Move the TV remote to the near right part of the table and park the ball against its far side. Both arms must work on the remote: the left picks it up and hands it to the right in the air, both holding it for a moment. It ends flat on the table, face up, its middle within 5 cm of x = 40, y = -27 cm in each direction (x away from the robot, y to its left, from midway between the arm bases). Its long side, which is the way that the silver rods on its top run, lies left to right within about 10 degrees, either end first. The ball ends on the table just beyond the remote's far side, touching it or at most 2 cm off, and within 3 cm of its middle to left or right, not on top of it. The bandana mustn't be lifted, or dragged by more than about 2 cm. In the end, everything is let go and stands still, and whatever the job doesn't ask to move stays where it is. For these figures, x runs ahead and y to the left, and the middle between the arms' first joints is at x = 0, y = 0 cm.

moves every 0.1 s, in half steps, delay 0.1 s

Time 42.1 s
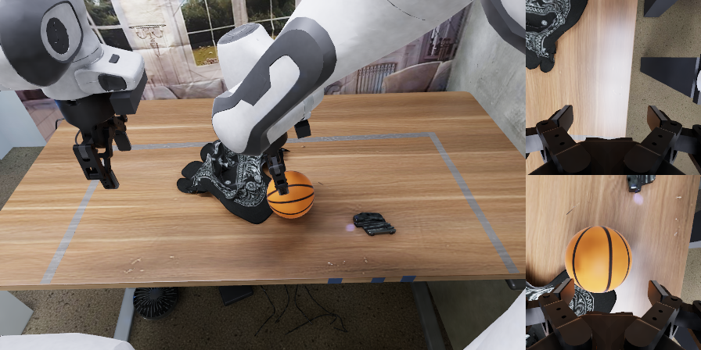C545 R506635380522598501515498401085e549506299 L438598352500600500507500400085e443505235

R453540528507504484500
R471542527509504488500
R485540525508504492500
R489536523508504494500
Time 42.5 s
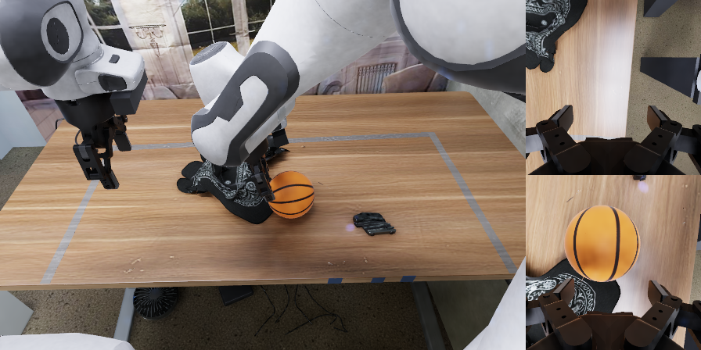C545 R500642380528596501514496401085e542510305 L438598352500600500507500400085e443505235

R487530523508502496500
R485524525510502496500
R485520525512502497500
R483518525512502499500
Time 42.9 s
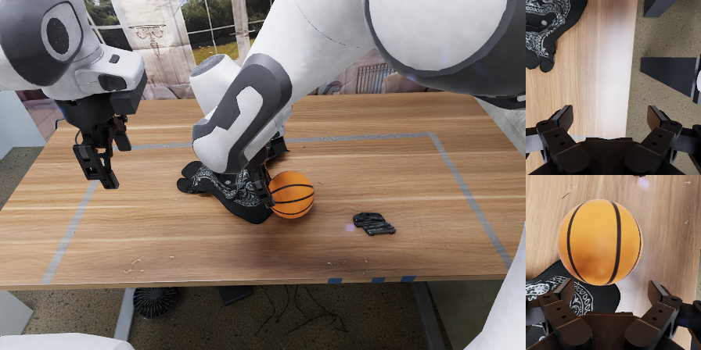C545 R501647380530595499514495401085e540512308 L438598352500600500507500400085e443505235

R483518525512500499500
R483520523510500498500
R483514523510502498500
R483508523512502499500
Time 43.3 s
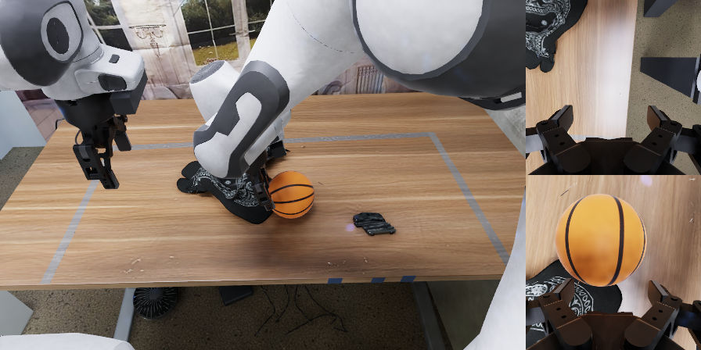C545 R501650381530595499514495401085e539514310 L438598352500600500507500400085e443505235

R483504523512502499500
R485500521512500499500
R485498521512500501500
R485498521512500501500
